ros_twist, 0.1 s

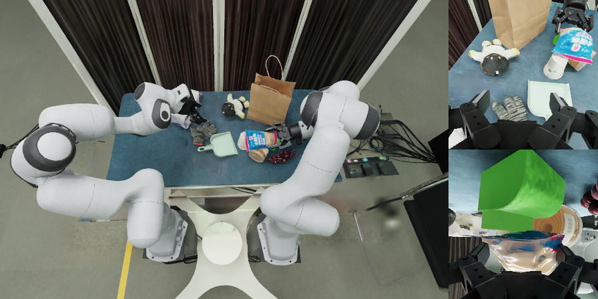R 424 -222 80, -17 94 -29, -98 -20 -8, 85. L 474 107 218, 25 -63 -73, -93 -38 1, 80. Camera -196 -7 1159, 46 1 -89, 3 -100 1

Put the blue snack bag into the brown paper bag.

right_twist: {linear: {x: 0.003, y: 0.000, z: 0.000}, angular: {x: 0.00, y: 0.00, z: 0.00}}
right_gripper: {position: 0.085}
left_twist: {linear: {x: 0.000, y: 0.000, z: 0.000}, angular: {x: 0.00, y: 0.00, z: 0.00}}
left_gripper: {position: 0.080}
